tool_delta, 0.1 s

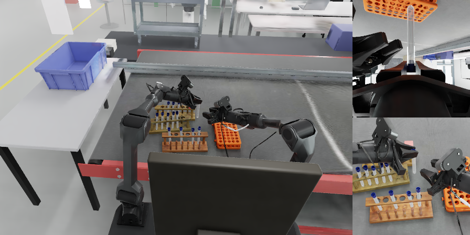R 163 729 950, -67 31 67, -71 -1 -71, 32. L 111 677 979, 84 42 33, -36 0 93, 14. Camera 927, 0 63 78, 100 0 0

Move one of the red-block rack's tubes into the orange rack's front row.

R500500500500500500500 L505504504499501499495
